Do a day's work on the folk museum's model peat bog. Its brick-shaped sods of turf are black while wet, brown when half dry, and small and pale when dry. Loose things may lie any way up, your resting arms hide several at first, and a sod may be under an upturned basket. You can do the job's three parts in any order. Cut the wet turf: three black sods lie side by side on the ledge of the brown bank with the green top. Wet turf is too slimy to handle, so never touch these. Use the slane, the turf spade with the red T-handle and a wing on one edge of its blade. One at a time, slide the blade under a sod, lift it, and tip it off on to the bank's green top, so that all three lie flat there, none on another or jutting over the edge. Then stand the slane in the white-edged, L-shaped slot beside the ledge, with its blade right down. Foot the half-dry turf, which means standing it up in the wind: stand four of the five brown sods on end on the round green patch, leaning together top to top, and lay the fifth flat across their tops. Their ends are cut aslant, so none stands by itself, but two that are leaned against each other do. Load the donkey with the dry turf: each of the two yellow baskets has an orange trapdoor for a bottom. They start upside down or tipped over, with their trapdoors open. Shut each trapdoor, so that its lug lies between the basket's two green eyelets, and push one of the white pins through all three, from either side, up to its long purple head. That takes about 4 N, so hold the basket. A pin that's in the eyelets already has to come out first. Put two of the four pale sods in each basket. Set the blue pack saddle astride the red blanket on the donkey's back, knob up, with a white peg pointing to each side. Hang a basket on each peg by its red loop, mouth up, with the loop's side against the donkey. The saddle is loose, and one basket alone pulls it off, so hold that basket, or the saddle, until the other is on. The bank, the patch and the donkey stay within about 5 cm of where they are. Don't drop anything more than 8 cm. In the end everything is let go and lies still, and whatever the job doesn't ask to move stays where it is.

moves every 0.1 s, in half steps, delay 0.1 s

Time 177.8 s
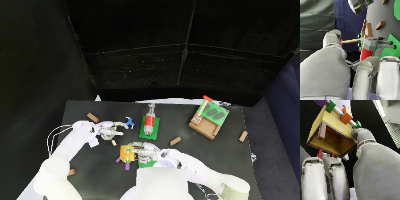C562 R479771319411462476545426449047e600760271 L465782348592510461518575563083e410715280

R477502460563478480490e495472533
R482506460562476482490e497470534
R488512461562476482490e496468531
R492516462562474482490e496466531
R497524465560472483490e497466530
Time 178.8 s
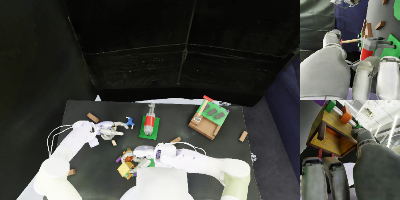C562 R476782301437549440564490424047e598743287 L465782348592510461518575563083e410715280

R530540497552470481490e497464519
R534540503549470482490e498464517
R536538509545472480490e497466514
R538536514544474479490e498466513
R540532518541474480490e498468513
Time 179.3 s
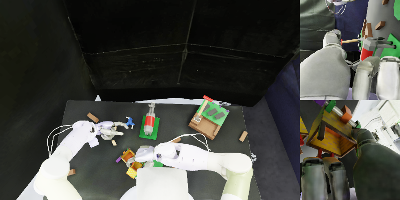C562 R485794301464583458583507444047e598733291 L465782348592510461518575563083e410715280

R539528519538474481490e499470511
R538526523534476481490e498472508
R537522525530480484490e498474508
R537518525528482485490e499474506
R533514523525484486490e500478504
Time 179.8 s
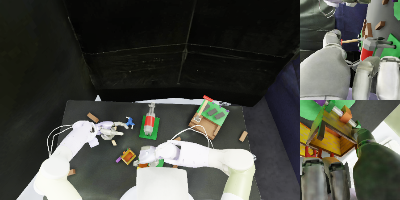C562 R496801307487598482594506466047e598726293 L465782348592510461518575563083e410715280

R529512523522486486490e500482504
R524510519517488488490e498484504
R519506516513490491490e499488502
R514504512510494494490e499492502
R508502506505496498490e500494500
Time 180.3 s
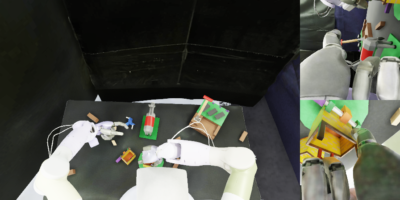C562 R502804312498600498597501477047e598722294 L465782348592510461518575563083e410715280

R503502504e500498500
hold
hold
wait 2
R500504500
R500508500498500499490
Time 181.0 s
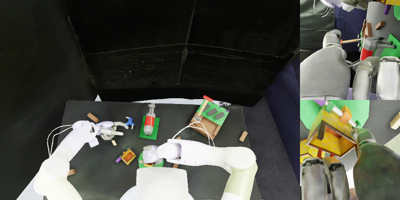C562 R503804313499600500598501479047e598721294 L465782348592510461518575563083e410715280

R499508497
R499506497
R498506499
R500508500500502500490
R500508500
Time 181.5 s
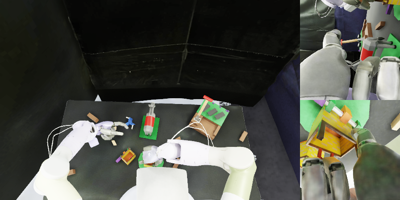C562 R503806312499600499598501478047e597722294 L465782348592510461518575563083e410715280

R500504500
R500504500
R498506499
R497508501
R499508502
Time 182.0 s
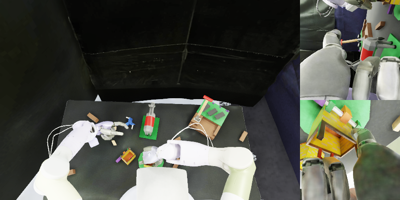C562 R503807312499600499598500478047e597723294 L465782348592510461518575563083e410715280

R500508500
R500506500
hold
hold
hold
